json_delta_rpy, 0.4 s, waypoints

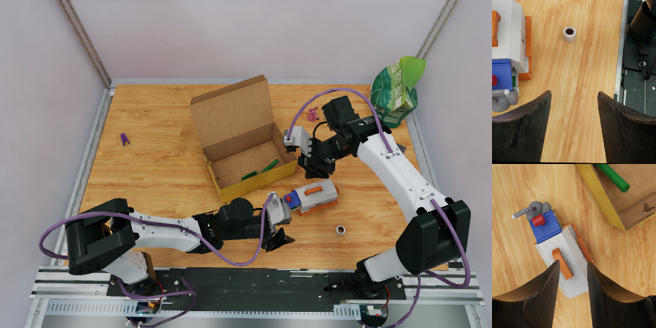R 271 -146 169, 9 56 -83, 99 -15 1, 32. L 119 -90 113, 16 -94 -30, -98 -19 8, 49. Camera -162 10 956, 50 2 -87, 1 -100 -1

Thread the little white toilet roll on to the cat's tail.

{"right": {"position": {"x": 25.4, "y": -20.3, "z": 15.3}, "rotation": {"roll": -1.4, "pitch": -3.1, "yaw": -15.5}, "grip": 0.37}, "left": {"position": {"x": 10.5, "y": -61.7, "z": -24.6}, "rotation": {"roll": 9.4, "pitch": 1.3, "yaw": 5.4}}}
